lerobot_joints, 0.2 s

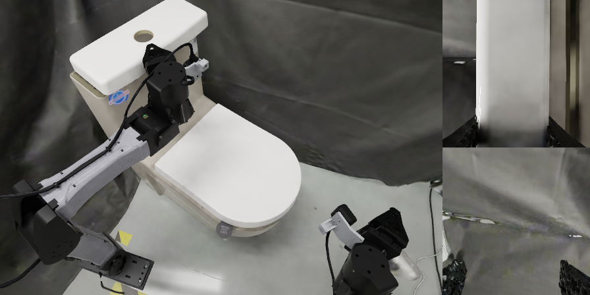R joints 37 36 34 -15 60 -76, 252 -304 578, 90 -40 -15, 14 -5 99, 70. L joints -22 88 81 8 -65 92, 435 300 713, 74 67 1, 0 1 -100, 39. Camera -6 0 1156, 48 13 -86, 30 -95 2
{"right_j1.pos": 37.1, "right_j2.pos": 36.2, "right_j3.pos": 34.4, "right_j4.pos": -15.1, "right_j5.pos": 59.6, "right_j6.pos": -76.2, "right_grip.pos": 75, "left_j1.pos": -22.2, "left_j2.pos": 87.6, "left_j3.pos": 80.7, "left_j4.pos": 8.4, "left_j5.pos": -64.6, "left_j6.pos": 91.8, "left_grip.pos": 41}

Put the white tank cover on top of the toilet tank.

{"right_j1.pos": 37.1, "right_j2.pos": 36.2, "right_j3.pos": 34.4, "right_j4.pos": -15.1, "right_j5.pos": 59.6, "right_j6.pos": -76.2, "right_grip.pos": 75, "left_j1.pos": -22.2, "left_j2.pos": 87.7, "left_j3.pos": 75.0, "left_j4.pos": 19.8, "left_j5.pos": -65.1, "left_j6.pos": 92.6, "left_grip.pos": 0}
